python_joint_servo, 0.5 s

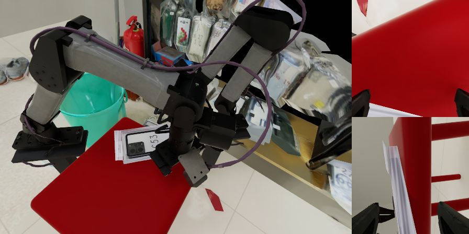R joints 51 79 12 15 -72 39, 0 -56 398, -62 74 -25, 15 -20 -97, 58. L joints -115 128 113 -76 0 37, -182 -81 402, 1 1 -100, -47 88 1, 82. Camera -415 2 861, 65 -18 -74, -18 -98 9
right.servo_j([0.884, 1.378, 0.207, 0.254, -1.258, 0.685])
right.gripper.move(0.058)
left.servo_j([-2.005, 2.234, 1.964, -1.319, -0.001, 0.644])
left.gripper.move(0.082)

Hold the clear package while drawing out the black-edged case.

right.servo_j([0.884, 1.378, 0.206, 0.254, -1.258, 0.685])
left.servo_j([-1.915, 2.116, 1.767, -1.242, -0.001, 0.389])
left.gripper.move(0.081)
